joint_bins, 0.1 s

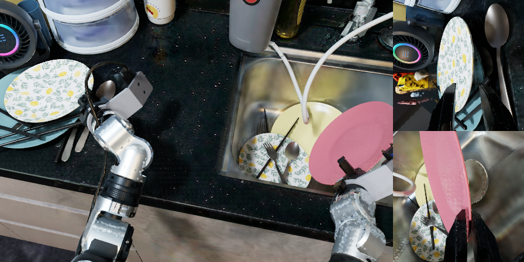R joints -63 -2 -21 51 29 30 -28, 498 -128 9, 83 -10 -55, -32 -89 -33, 5. L joints -47 30 7 22 90 64 -54, 347 410 77, 39 81 -44, 3 -49 -87, 26. Camera 74 11 618, 49 27 -83, 48 -88 0

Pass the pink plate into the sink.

128 128 128 128 128 128 128 0 127 128 128 129 127 128 129 84
